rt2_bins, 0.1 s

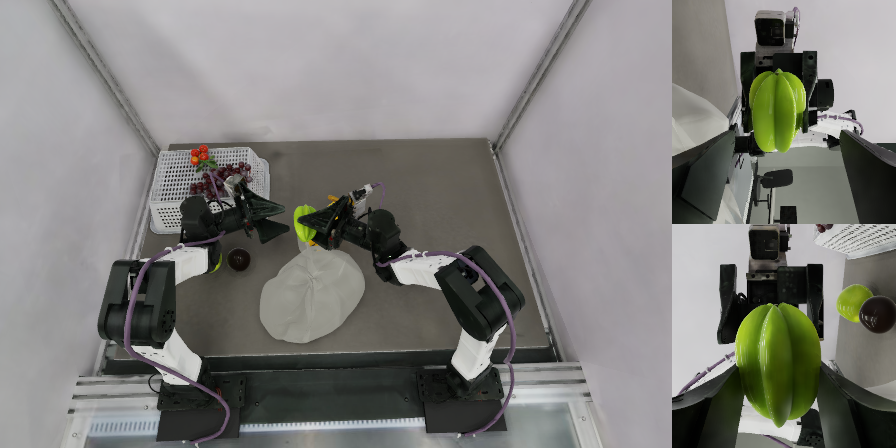R 341 52 207, 49 87 -2, -1 -1 -100, 53. L 356 111 215, 33 -94 0, 1 0 100, 86. Camera -90 -1 969, 49 -2 -87, -3 -100 1

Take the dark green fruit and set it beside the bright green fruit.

0 127 128 128 128 128 128 215 128 128 128 128 128 128 0
